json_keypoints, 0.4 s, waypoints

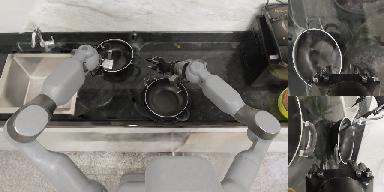R 701 41 533, 48 74 -47, 26 39 88, 49. L 657 261 543, 40 -7 -92, -90 16 -40, 46. Camera 25 33 1555, 43 2 -90, 1 -100 -2
{"right": {"points": [642.7, -47.4, 588.9, 691.8, 27.8, 502.2, 709.7, 54.8, 563.0]}, "left": {"points": [609.4, 269.1, 652.8, 627.2, 266.0, 529.7, 686.8, 255.4, 556.3]}}

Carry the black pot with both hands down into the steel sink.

{"right": {"points": [680.0, 9.1, 554.3, 729.2, 84.0, 467.2, 747.3, 111.2, 528.4]}, "left": {"points": [636.1, 263.8, 579.3, 653.4, 261.0, 456.0, 713.4, 250.2, 482.6]}}
